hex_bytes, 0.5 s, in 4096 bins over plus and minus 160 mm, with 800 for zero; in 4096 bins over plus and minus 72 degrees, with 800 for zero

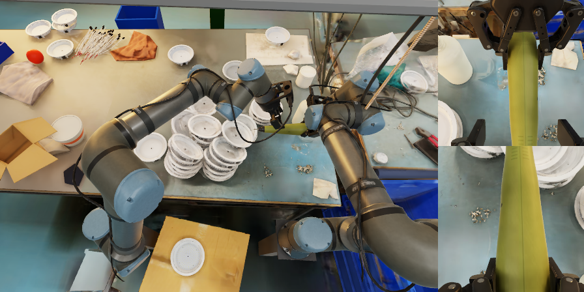R 363 822 503, -34 94 1, 4 0 100, 51. L 256 764 515, 54 84 -3, -4 -1 -100, 75. Camera 1074, 1 89 46, 100 -1 0

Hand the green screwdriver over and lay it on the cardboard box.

80D8047EF7FC8017FDE138008147FF7FC8017FF243
